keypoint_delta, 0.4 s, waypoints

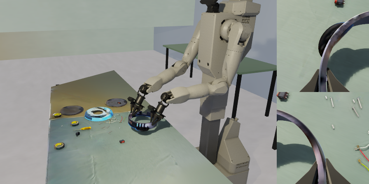R -46 802 1708, -45 78 -44, -69 1 72, 11. L 96 809 1565, -49 77 -41, -64 0 76, 11. Base. Camera 898, 0 34 94, 100 0 0

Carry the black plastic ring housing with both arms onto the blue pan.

R500500501493501509508501493 L500502503507500490493500506 B500500501
